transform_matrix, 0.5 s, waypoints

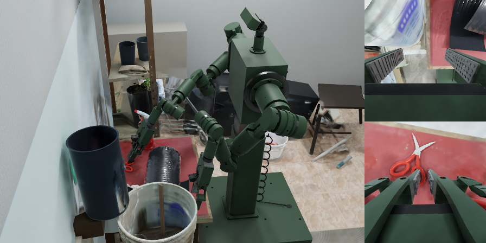R 595 24 21, 49 6 -87, 17 -98 3, 19. L 328 438 113, 21 3 -98, -3 -100 -3, 85. Camera 496 1559 1279, -9 -82 -56, -99 10 0
right matrix: 0.857 0.173 0.486 0.595 0.164 -0.985 0.061 0.024 0.489 0.028 -0.872 0.021; gripper: 0.019
left matrix: 0.977 -0.026 0.214 0.328 -0.033 -0.999 0.027 0.438 0.213 -0.033 -0.977 0.113; gripper: 0.085

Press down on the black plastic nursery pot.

right matrix: 0.857 0.181 0.483 0.588 0.173 -0.983 0.063 0.024 0.486 0.030 -0.873 0.044; gripper: 0.020
left matrix: 0.964 -0.129 0.233 0.329 -0.129 -0.992 -0.014 0.433 0.233 -0.016 -0.972 0.110; gripper: 0.033
